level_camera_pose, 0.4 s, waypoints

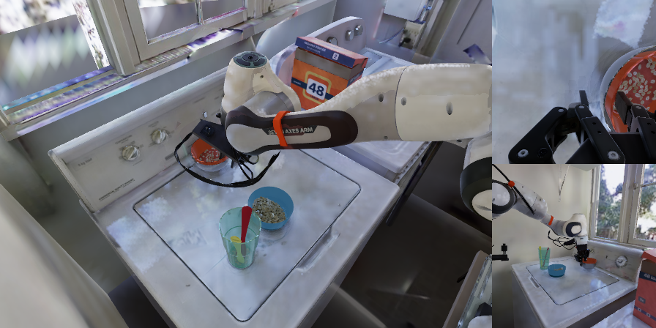R -51 607 594, -18 98 12, -80 -21 56, 39. Camera 660, 0 72 69, 100 0 0
R487652399482598512420479556039

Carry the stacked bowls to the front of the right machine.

R486651399482598512420478556038
